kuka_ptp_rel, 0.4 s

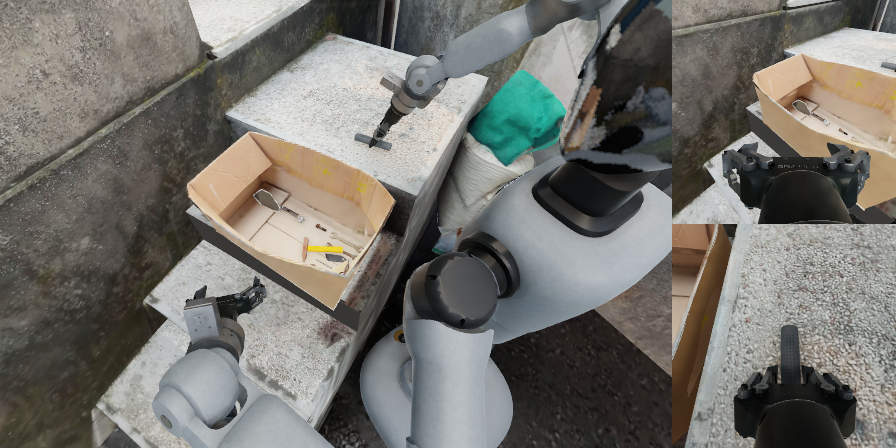R joints -121 -70 59 93 139 -26 5, 587 -114 249, 35 21 -91, 50 -87 -1, 34. L joints 142 -53 -114 -120 -52 34 51, 303 482 359, 77 -27 -57, -34 -94 -3, 102. Camera -69 449 988, 49 -30 -82, -54 -84 -1

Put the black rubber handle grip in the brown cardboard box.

R: PTP_REL {A1 0.43, A2 -1.02, A3 -0.97, A4 -0.17, A5 0.49, A6 0.41, A7 -0.67}
R: GRIP(0.0)
